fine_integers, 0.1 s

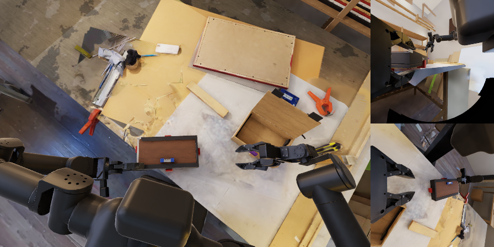R 337 -211 149, -19 59 -78, 95 31 0, 47. L 165 148 40, 39 -92 -1, -1 1 -100, 73. Camera 158 -38 957, 27 9 -96, 36 -93 1
33660,-21096,14899,-14965,-20659,-5237,4722,16482,14774,4005,-4168,20097,-19946,7316

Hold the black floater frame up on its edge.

33661,-21097,14899,-14989,-20653,-5245,4640,16763,14669,4104,-4149,20038,-19842,3312
